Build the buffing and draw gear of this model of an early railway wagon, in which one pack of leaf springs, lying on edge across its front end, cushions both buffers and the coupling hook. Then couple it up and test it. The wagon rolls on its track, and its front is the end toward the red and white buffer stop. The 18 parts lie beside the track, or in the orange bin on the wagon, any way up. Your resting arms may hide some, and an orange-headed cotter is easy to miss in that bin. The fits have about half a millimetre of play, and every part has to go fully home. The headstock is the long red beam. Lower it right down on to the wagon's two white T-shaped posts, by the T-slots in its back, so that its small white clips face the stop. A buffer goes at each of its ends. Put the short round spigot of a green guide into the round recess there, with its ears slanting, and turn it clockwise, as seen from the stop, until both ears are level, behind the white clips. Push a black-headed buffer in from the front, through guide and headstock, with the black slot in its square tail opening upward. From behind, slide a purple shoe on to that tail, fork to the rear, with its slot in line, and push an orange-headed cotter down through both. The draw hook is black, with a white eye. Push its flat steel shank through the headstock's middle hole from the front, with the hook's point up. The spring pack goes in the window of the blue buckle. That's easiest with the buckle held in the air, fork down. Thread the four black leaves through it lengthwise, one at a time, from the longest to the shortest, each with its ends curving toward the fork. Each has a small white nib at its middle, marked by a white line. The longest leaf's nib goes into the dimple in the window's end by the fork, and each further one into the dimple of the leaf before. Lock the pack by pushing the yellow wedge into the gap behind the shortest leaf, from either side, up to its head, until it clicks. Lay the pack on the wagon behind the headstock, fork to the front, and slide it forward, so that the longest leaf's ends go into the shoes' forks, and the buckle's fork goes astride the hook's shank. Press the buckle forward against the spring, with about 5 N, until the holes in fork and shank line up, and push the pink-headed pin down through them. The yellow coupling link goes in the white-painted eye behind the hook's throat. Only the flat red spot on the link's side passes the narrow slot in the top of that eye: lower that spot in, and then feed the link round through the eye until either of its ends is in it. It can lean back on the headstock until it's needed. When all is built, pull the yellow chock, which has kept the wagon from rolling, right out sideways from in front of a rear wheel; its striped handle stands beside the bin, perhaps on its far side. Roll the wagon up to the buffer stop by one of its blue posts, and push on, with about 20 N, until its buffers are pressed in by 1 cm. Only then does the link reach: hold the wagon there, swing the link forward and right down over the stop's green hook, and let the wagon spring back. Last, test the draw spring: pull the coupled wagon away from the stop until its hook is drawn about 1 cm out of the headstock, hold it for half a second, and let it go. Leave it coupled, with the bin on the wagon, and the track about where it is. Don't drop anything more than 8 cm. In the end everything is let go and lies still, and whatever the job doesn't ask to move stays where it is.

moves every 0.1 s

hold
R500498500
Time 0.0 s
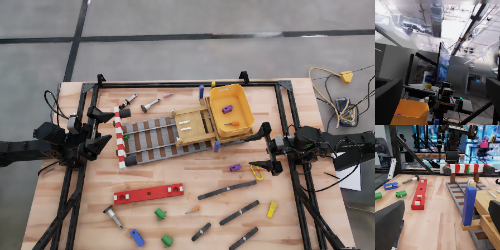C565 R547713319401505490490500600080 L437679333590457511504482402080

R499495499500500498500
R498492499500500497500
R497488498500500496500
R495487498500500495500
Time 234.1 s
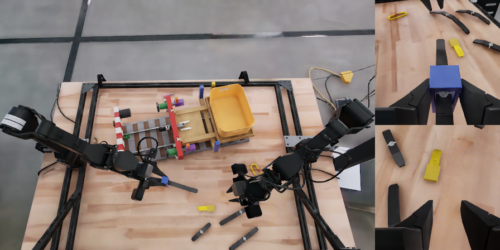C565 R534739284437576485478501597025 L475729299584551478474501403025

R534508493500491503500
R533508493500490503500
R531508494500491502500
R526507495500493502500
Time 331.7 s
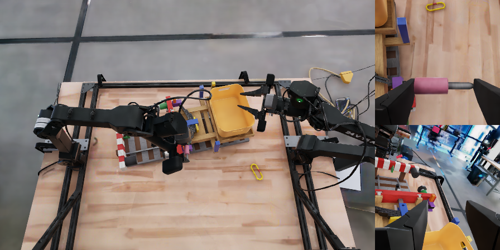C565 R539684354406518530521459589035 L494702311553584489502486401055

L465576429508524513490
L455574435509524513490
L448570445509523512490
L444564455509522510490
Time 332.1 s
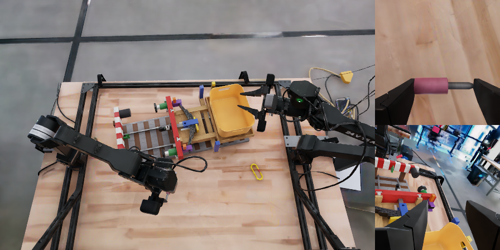C565 R539684354406518530521459589035 L475731286533593485470495405055

L446555467508519508490
L452543478507516507490
L464531487506512505490
L478517493503507503490
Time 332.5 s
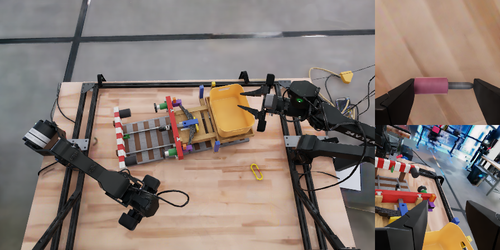C565 R539684354406518530521459589035 L458746278522597488451500413055

L491507497501503501490
L498502500
hold
hold
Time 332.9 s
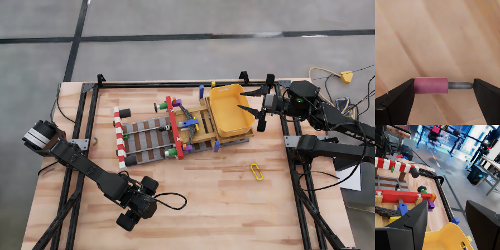C565 R539684354406518530521459589035 L456747278522597488450501413055

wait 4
L500505499
L501511500
L501515500500500499490
L500511500
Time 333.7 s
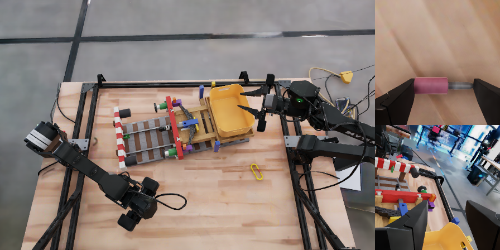C565 R539684354406518530521459589035 L456751278522597488450501413055

L500508500
L500506500
L500504500
hold
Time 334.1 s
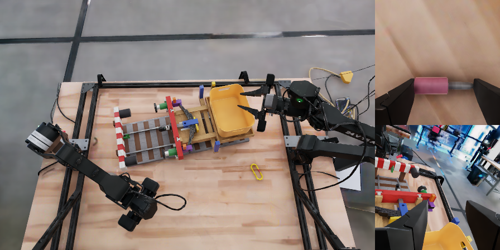C565 R539684354406518530521459589035 L456753278522597488450501413055

hold
hold
L500500500500500500514
L500500500500500500514
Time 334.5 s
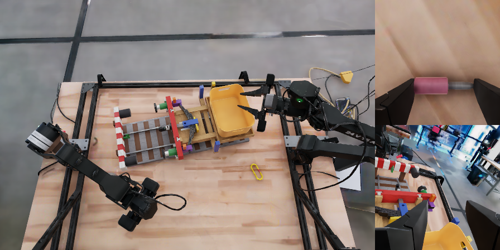C565 R539684354406518530521459589035 L456753278522597488450501413061

L500500500500500500512
hold
hold
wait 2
L499495501
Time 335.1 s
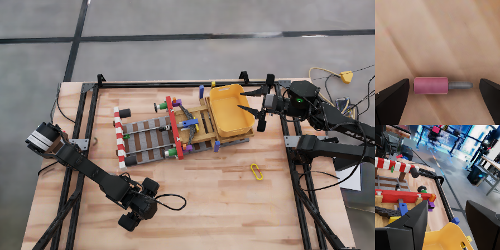C565 R539684354406518530521459589035 L456753278522597488450501413068

L497489502
L496485502
L497485502
L497486502
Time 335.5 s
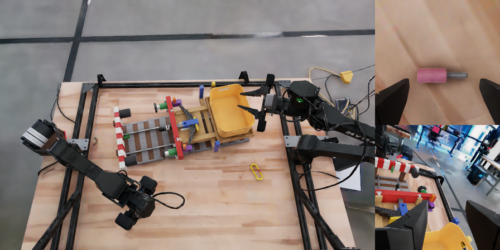C565 R539684354406518530521459589035 L455748279522597488450501413068

L498490503499493504500
L500492504498486508500
L502495504497482510500
L502498502496483510500
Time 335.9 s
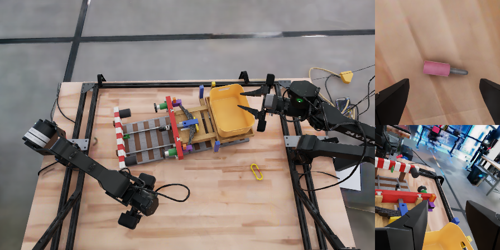C565 R539684354406518530521459589035 L455745280515598489467495406068

L502500502497483510500
L502500502497482510500
L502500503497482510500
L502500503496483510500
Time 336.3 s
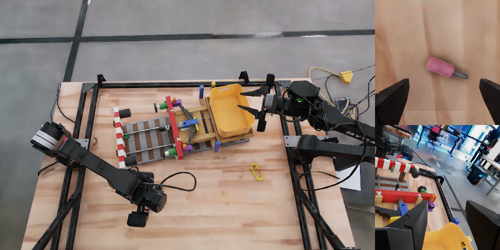C565 R539684354406518530521459589035 L456745281504599488492488401068

L502500503497483510500
L502500502497483511500
L503500502496482510500
L502500502496482510500
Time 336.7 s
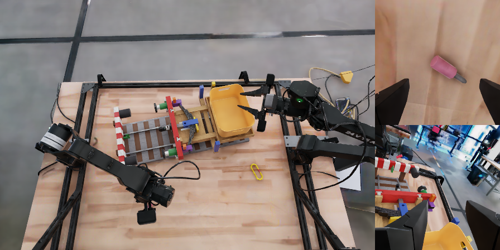C565 R539684354406518530521459589035 L457745282494598483518484403068

L502500502497482510500
L502499502497483511500
L502499502497483510500
L503500502497482510500
